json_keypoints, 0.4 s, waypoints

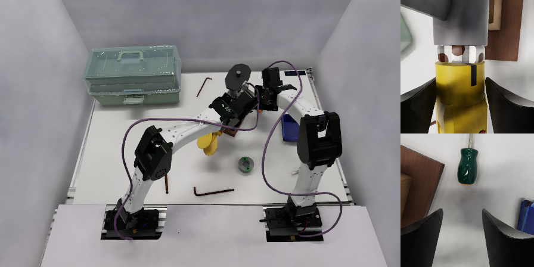R 459 -236 87, 56 -2 -83, -10 -99 -4, 52. L 372 -52 156, 73 -2 -68, -42 -80 -42, 63. Camera -167 25 946, 50 2 -87, -1 -100 -2
{"right": {"points": [391.9, -233.3, 185.8, 462.9, -200.1, 88.0, 455.7, -272.1, 85.2]}, "left": {"points": [283.8, -48.6, 237.8, 354.4, -84.7, 138.7, 389.2, -18.4, 173.8]}}

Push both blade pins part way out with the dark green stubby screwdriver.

{"right": {"points": [421.6, -224.3, 166.2, 503.4, -203.8, 73.6, 489.7, -274.0, 73.6]}, "left": {"points": [299.0, -23.7, 251.0, 360.7, -78.8, 155.9, 394.7, -11.0, 169.9]}}
